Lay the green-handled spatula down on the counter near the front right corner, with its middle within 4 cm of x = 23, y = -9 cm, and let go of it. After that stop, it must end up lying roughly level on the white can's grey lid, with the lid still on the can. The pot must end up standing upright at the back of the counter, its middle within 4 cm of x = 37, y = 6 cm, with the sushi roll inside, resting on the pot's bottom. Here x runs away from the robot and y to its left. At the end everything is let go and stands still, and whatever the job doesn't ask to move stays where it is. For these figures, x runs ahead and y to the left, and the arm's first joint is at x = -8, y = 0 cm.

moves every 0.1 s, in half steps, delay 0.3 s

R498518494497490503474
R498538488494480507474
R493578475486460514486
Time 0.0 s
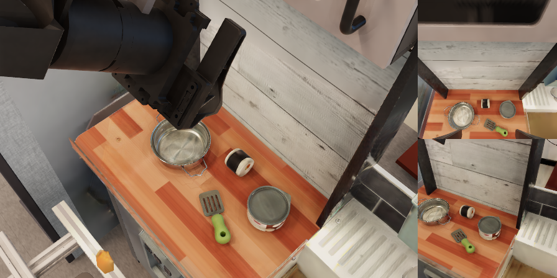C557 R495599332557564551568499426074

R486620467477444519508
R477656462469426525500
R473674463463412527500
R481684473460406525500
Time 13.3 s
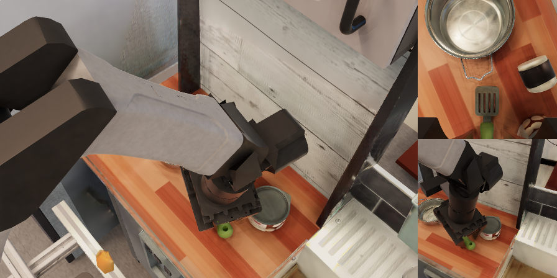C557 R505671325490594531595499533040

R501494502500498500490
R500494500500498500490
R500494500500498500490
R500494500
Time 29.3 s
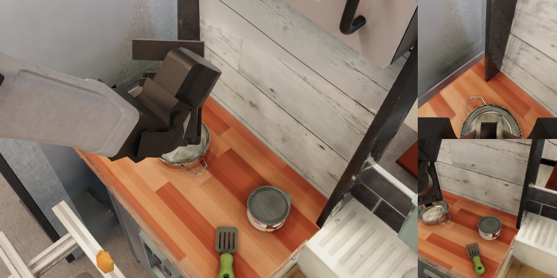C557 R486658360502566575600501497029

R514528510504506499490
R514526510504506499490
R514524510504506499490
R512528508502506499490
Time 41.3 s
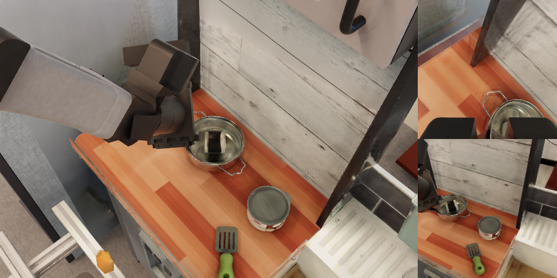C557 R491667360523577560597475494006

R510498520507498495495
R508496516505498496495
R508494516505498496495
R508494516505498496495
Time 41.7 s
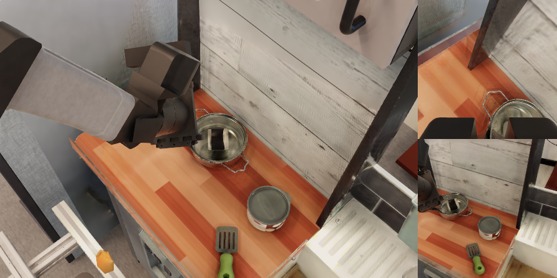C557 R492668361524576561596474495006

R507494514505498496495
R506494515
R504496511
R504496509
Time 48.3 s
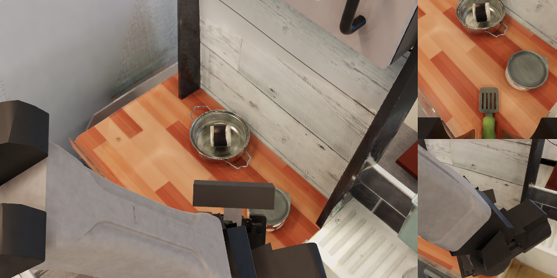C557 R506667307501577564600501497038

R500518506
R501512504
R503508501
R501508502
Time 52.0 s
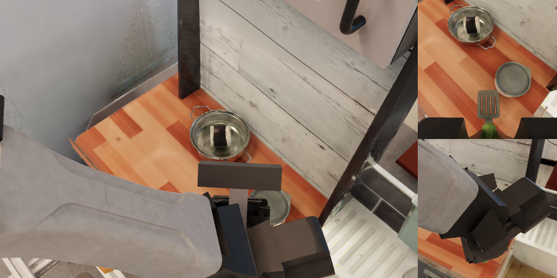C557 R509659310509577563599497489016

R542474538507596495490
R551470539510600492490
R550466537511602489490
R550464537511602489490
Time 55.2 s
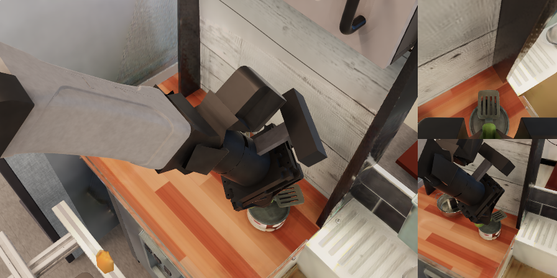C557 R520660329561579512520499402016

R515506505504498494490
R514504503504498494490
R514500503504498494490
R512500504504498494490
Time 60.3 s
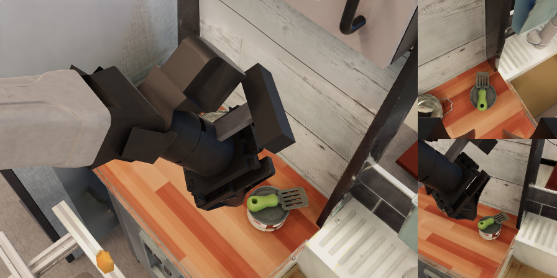C557 R508641323563577513521500402037

done
